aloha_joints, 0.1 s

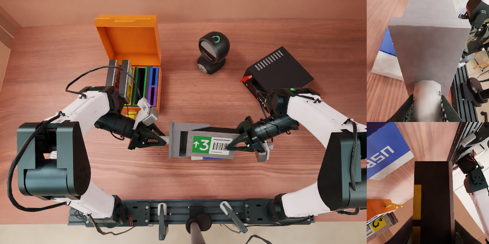R joints 3 99 55 -73 -58 98, 200 -104 128, -27 84 -47, -82 5 56, 26. L joints 0 105 59 -79 62 91, 214 101 138, -27 -88 -38, -83 2 56, 22. Camera 58 28 787, 31 1 -95, -1 -100 -2
[-0.008, 1.841, 1.030, -1.374, 1.079, 1.592, 0.24, 0.044, 1.729, 0.953, -1.275, -1.012, 1.706, 0.29]

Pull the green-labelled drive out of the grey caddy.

[0.047, 1.861, 1.052, -1.426, 1.017, 1.681, 0.00, -0.050, 1.794, 0.992, -1.385, -0.939, 1.541, 0.00]
